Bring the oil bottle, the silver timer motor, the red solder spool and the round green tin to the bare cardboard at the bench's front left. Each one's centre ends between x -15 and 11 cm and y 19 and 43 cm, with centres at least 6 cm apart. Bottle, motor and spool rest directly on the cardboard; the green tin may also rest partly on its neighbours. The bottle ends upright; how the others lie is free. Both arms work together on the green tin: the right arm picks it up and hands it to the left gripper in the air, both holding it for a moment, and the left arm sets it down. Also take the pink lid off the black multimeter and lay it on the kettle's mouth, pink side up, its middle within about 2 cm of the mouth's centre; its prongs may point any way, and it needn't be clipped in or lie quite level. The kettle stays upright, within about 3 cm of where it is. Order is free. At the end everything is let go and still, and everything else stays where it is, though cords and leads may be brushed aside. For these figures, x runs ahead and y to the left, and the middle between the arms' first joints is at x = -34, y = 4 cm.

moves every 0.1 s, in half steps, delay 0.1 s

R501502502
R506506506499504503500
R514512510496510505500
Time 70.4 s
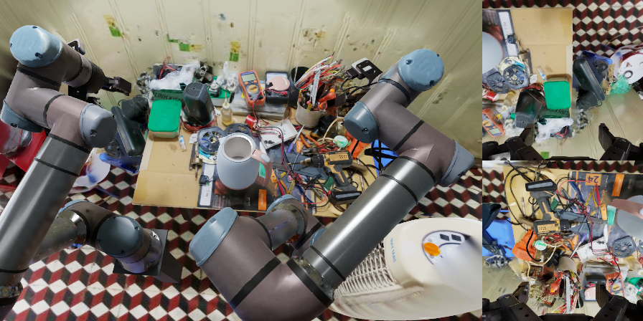C561 R588664384502589545400500505088 L409662396505588546400501509087

R523522518494518509500
R533534527491526512500
R540544534489534516500
R548554543487542517500
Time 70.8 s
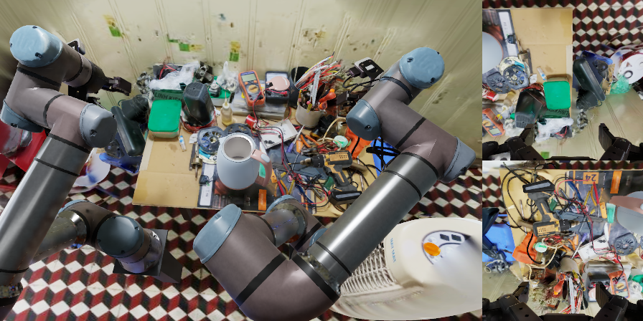C561 R590667386502590543401496512088 L409662396505588546400501509087

R554566549486548518500
R558578556484554519500
R559588560482560521500
R559600565480564522500
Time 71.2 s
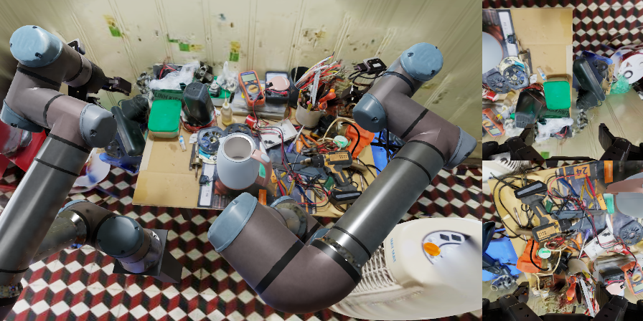C561 R596674391503593538405490531088 L409662396505588546400501509087

R558610567479568520500
R556620571479572520500
R554628572480574517500
R549636571479576515500
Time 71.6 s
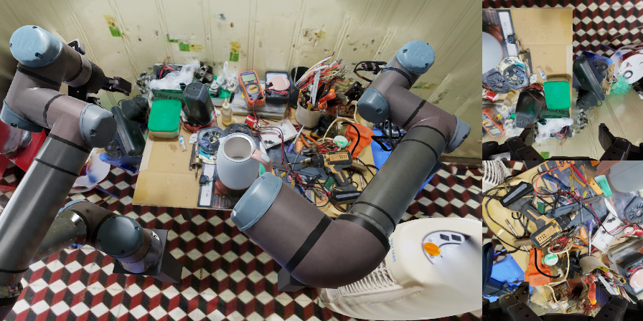C561 R603686399503596529419486556088 L409662396505588546400501509087

R543642570480578513500
R537646567480578510500
R530648564481576507500
R525648560482574504500
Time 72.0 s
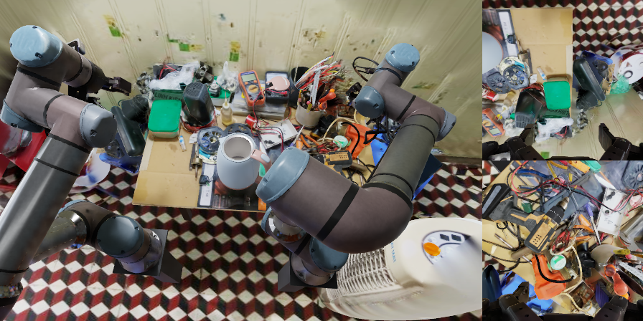C561 R609703408506598519442487580088 L409662396505588546400501509087

R519646554482572502500
R515642550485568498500
R509636544486564497500
R505626539488558496500
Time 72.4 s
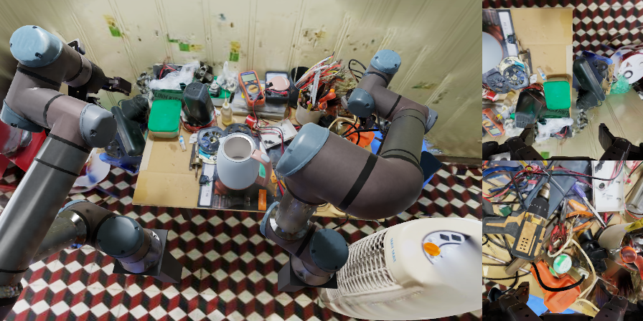C561 R612720415509599510469493595088 L409662396505588546400501509087

R501616532490554495500
R500604526492546495500
R498588520492540495500
R498572515495532496500
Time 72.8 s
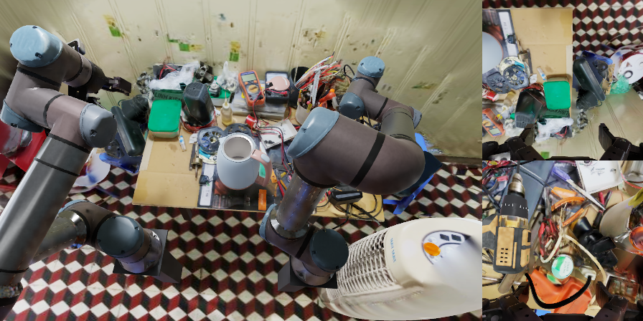C561 R612734419512599503491498600088 L409662396505588546400501509087

R498552508496522498500
R499534506498514497500
R499520503499508498500
R498512501
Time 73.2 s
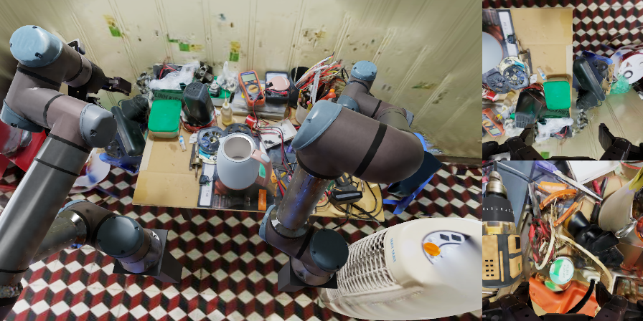C561 R612741420514599500502499600088 L409662396505588546400501509087

R498506501
R500504500
hold
hold
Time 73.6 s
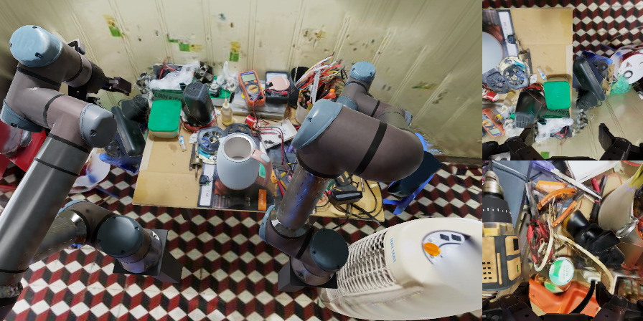C561 R612742421514599500503500600088 L409662396505588546400501509087

hold
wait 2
R502510499500500500485
R504520500500500500485
R507530500500500500485
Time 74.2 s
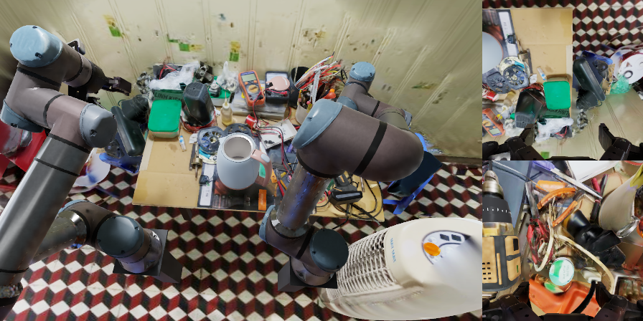C561 R612742421514599500503500600088 L409662396505588546400501509087

R510536501
R512540500500500500495
R512542500
R512542500
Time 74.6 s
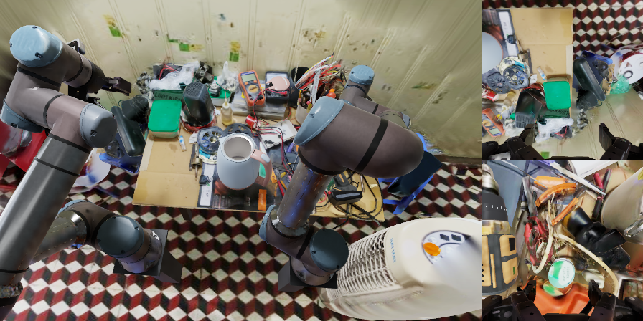C561 R613746421514599500503500600072 L409662396505588546400501509087

R512544500
R511544498
R509544499
R509544499
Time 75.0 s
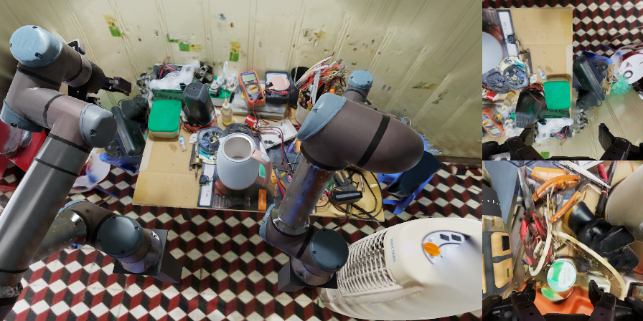C561 R614751421514599500503500600072 L409662396505588546400501509087

R506544499
R506544499
R504544500
R504544500
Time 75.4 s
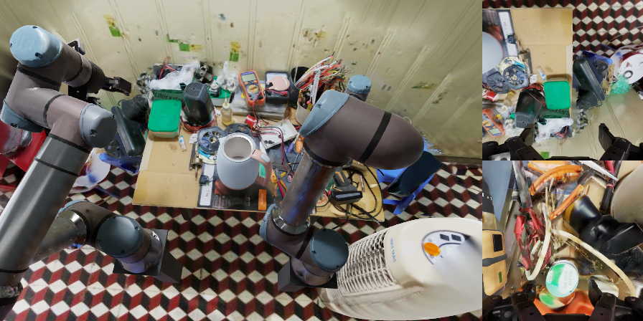C561 R615756420514599500503500600072 L409662396505588546400501509087

R504544500
R504540500
R504536500
R503530501
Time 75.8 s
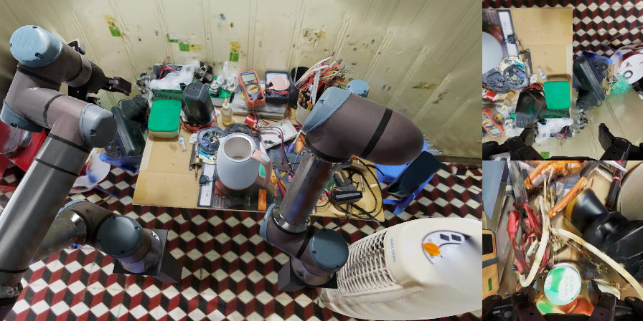C561 R615762420514599500503500600072 L409662396505588546400501509087

R503524501
R503518501
R502514499
R502510499500500500460
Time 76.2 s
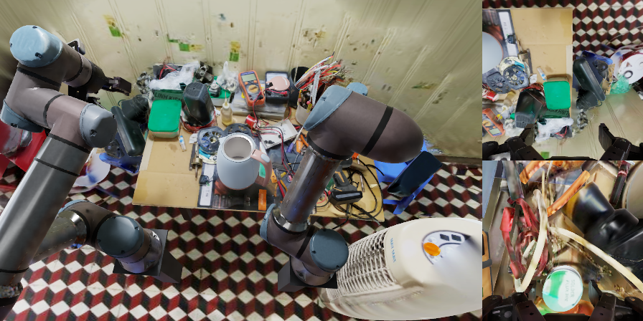C561 R615765421514599500503500600072 L409662396505588546400501509087

R502508499498500501460
R500506500498500501460
hold
R498502501498500501460
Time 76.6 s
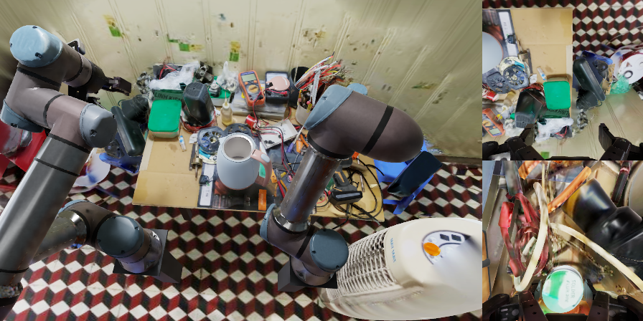C561 R616766420514599500503500600058 L409662396505588546400501509087

R501500502500500500460
R500500500500500500460
R500500500500500500460
R498488501
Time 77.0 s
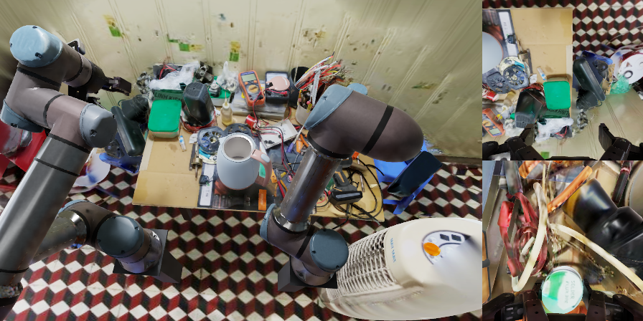C561 R616766420514599499503500600054 L409662396505588546400501509087

R498478501
R498466501
R498456501
R499452503
R499450503
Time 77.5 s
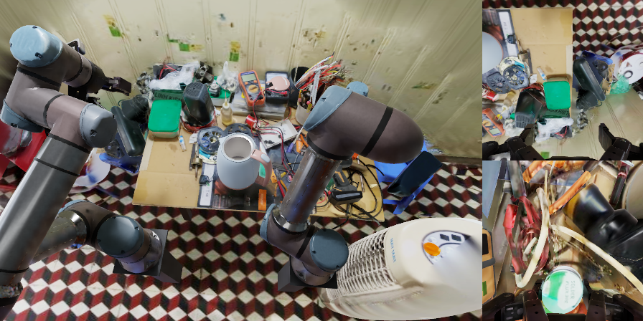C561 R615763420514599499503501600054 L409662396505588546400501509087

R499450503
R499450503
R497450502
R497450502
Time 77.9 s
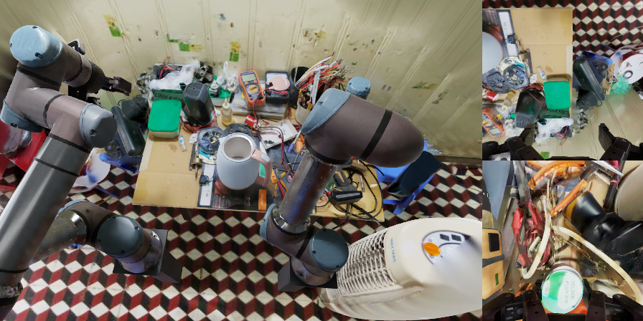C561 R615758420514599499503501600054 L409662396505588546400501509087

R498460501
R499470503
R501482502
R501488502
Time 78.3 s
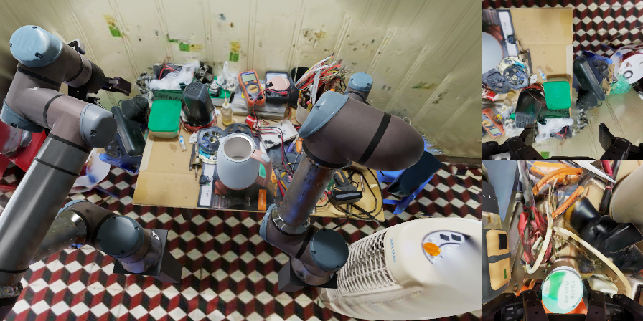C561 R615753420514599499503501600054 L409662396505588546400501509087

R501492502
R501494502
R501494502
hold
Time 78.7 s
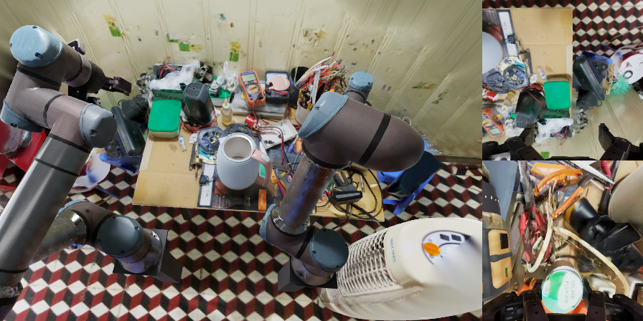C561 R615752420514599499503501600054 L409662396505588546400501509087

hold
hold
hold
hold
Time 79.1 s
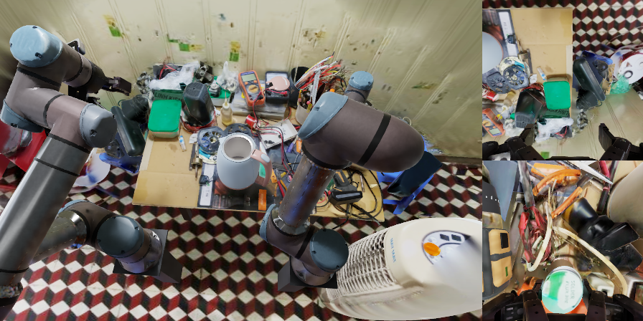C561 R615752420514599499503500600054 L409662396505588546400501509087

R496488500
R483450503
R463394504
R441332499
R417280488
R399246471
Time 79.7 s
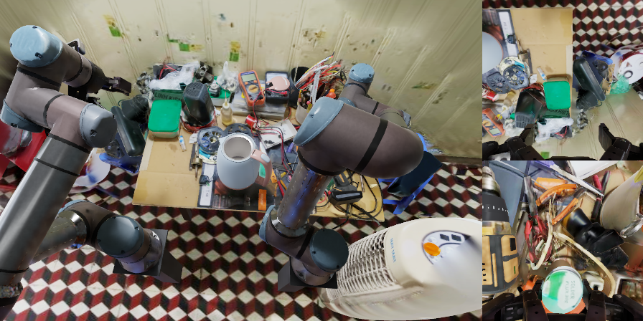C561 R611741421514599499503500600054 L409662396505588546400501509087

R417296469
R413300455
R420324446
R432354451
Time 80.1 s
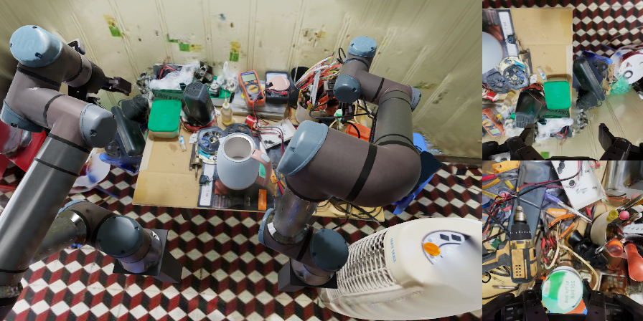C561 R601714418514599499503500600054 L409662396505588546400501509087

R451396462
R470436474
R484466486
R491484494
